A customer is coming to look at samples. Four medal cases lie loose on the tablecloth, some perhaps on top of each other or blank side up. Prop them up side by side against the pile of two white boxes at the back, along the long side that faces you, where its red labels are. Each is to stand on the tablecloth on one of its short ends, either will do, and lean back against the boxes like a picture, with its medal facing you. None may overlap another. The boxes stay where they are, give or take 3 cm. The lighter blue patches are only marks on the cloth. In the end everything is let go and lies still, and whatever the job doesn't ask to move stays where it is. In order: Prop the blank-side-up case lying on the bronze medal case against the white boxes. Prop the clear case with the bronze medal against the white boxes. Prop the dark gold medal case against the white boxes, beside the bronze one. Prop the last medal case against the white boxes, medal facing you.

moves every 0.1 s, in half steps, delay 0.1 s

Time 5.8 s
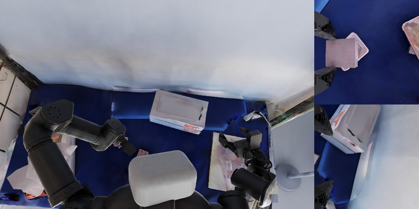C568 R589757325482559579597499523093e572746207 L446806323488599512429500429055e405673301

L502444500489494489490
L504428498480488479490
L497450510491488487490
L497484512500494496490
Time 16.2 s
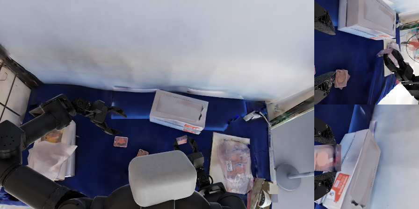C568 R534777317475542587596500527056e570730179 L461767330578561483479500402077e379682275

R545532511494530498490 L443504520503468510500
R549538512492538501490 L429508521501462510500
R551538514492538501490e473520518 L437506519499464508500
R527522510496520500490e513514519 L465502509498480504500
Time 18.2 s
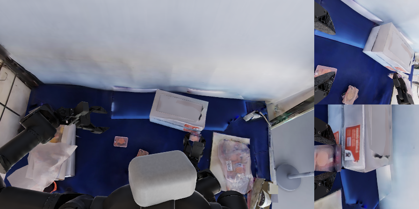C568 R555794326524553581596500472056e572741195 L442769337572568515520500402077e371681257

hold
hold
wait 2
R498506506
R501512510
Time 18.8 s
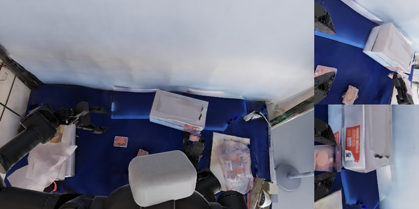C568 R555794326524553581596499472056e574741196 L442769337572568515520500402077e371681257

R501514510
R499510508e521504518
R499508508e526502520
R499508510
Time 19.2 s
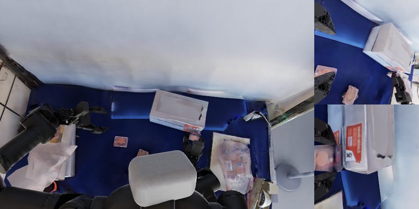C568 R555796328524553581596500472056e575742198 L442769337572568515520500402077e371681257

R499510508
R501508508
R498504504e511500509
Re513500507
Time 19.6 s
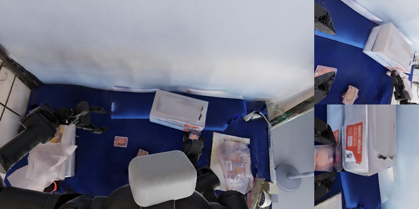C568 R555798329524553581596500472056e577743200 L442769337572568515520500402077e371681257

hold
hold
hold
R500500500500500500514
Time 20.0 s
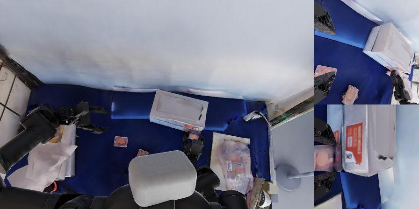C568 R555798329524553582596500472056e578743201 L442769337572568515520500402077e371681257

R500500500500500500512
R500500500500500500510
hold
hold
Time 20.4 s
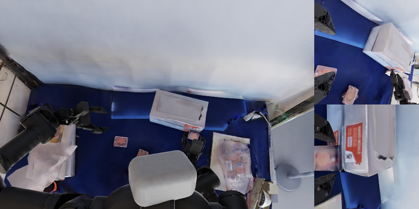C568 R555798329524553582596500472066e578743201 L442769337572568515520500402077e371681257

hold
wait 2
R497490484
R492478471
R490460469
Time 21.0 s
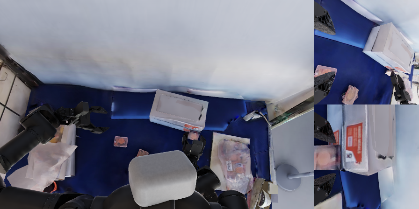C568 R555796327524553581596500472066e579742199 L442769337572568515520500402077e371681257

R492446477
R495462490
R500486498
hold
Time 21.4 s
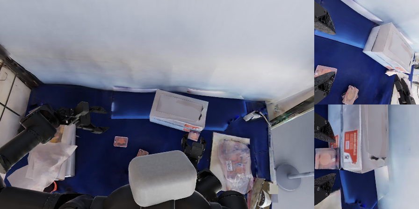C568 R553789324524553582596500472066e580740196 L442769337572568515520500402077e371681257

hold
R509482485500486500512 L509514489497504514500
R514466473498472500512 L518526477494508531500
R530458476496468498509 L532522472494514533500
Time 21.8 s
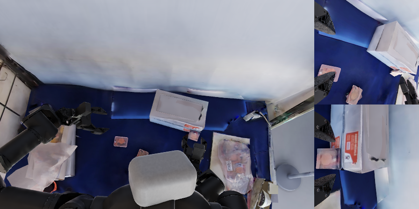C568 R554787321515554583598500482075e588735195 L442773334564576512519499402077e372680259

R539456485498468500500 L534520473496514532500
R548456492500468498500 L530526474497514534500
R550460494498468496500 L534526471497514534500
R550462498496468496500 L530528472497514534500
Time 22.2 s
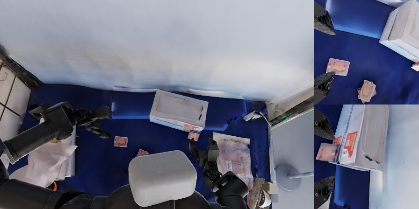C568 R561779319494556583600501507078e605721192 L447779329543590505511500401077e376677268

R552462500498468496500e554426496 L530530470497514534500
R536476501500482498500e523460492 L528532470497514534500
R520492501 L530532468497516534500
R502502498 L528534470499516534500
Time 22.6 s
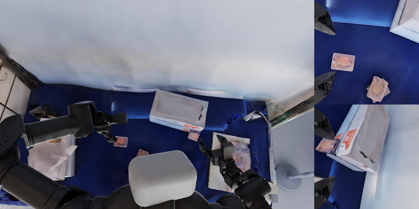C568 R568774319483557581598500521078e613711192 L451785324519598501503500400077e386674284

L526536472499514534500
L519522481497510520500
L517520487499508516500
L507526487502506522500
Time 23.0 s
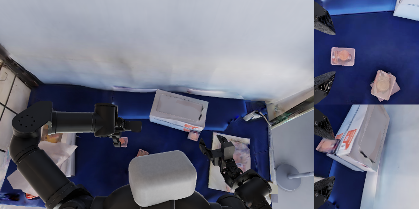C568 R568774319483557581598500521078e613711192 L454790321500600500497500400077e399676297

L515526483499508520500
L511516489499506512500
L508514493499504510500
L504516494501504512500
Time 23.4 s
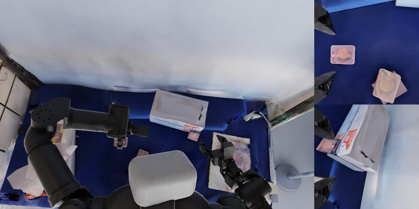C568 R568774319483557581598500521078e613711192 L455794319489599501492500400077e409679303

L504516494501504510500
L504514494499504508500e539494517
L502512496499502508500e541490517
L500512500501502510500
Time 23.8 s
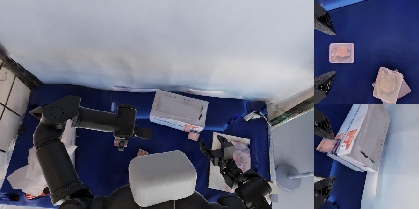C568 R568774319483557581598500521078e613711192 L456797318483598501490500401077e415680306

L498512498501502510500
L502510494500502506500
L504506496e519490507
L502504496e514486505
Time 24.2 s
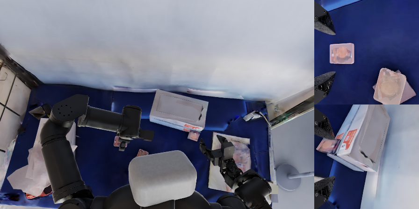C568 R568774319483557581598500521078e613711192 L456799317478598502489500401077e420681308

hold
hold
hold
hold
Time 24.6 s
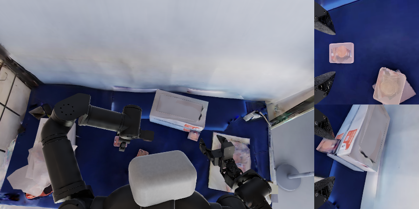C568 R568774319483557581598500521078e613711192 L456799317478598502489500401077e421681308

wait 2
L496526500498498500500
L490552501498494500500
L486556495498494502500
L488546495
L494532498
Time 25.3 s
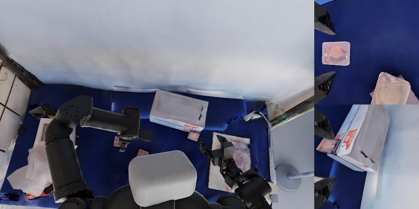C568 R568774319483557581598500521078e613711192 L454808318478597502492500400077e422685308

L494522496
L496512496500500500460
L498506496500500500460e504494502
L500502498500500500460e506492504
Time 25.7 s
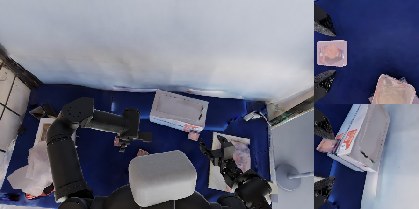C568 R568774319483557581598500521078e613711192 L454811317478598501492500400052e423687308

L498500502500500500460
L498500502500500500460
L498500500500500500460
L498500500498500500460
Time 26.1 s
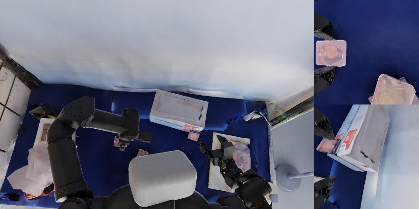C568 R568774319483557581598500521078e613711192 L453811318478598502492500400051e423685308

L498484500
L498468502
L502444498499488490490
L504426498500476478490
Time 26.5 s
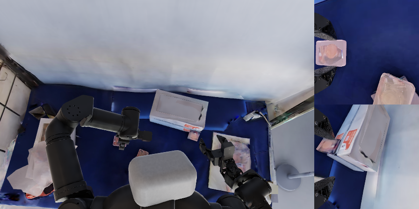C568 R568774319483557581598500521078e613711192 L453805317480598499495498400051e420682307

L500450506503484484490
L500482506502496494490
hold
hold
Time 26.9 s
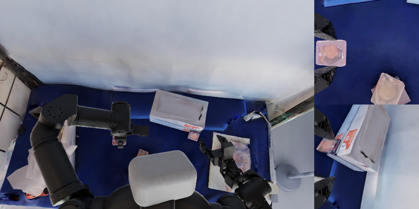C568 R568774319483557581598500521078e613711192 L454799318487599500502500400051e411678304

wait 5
L516492503501488490490
L531484506502474478490
L539484513504470474490
L539488513504470474490
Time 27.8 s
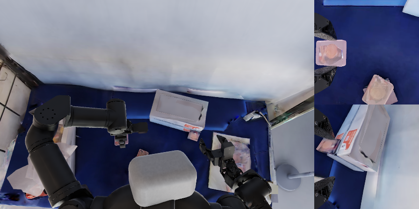C568 R568774319483557581598500521078e613711192 L458796319499600500516500401052e406679301

L541492513506470473490
L537492515508470475490
L539494511508472475490
L539494511508472475490
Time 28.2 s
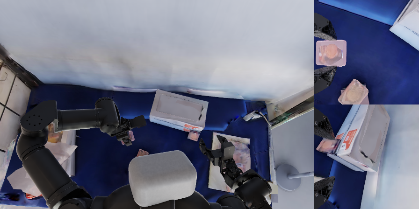C568 R568774319483557581598500521078e613711192 L467795322517598507536500407052e398682296

L539496509510470475490
L539496511512470477490
L539498509512470477490
L539498509512472477490
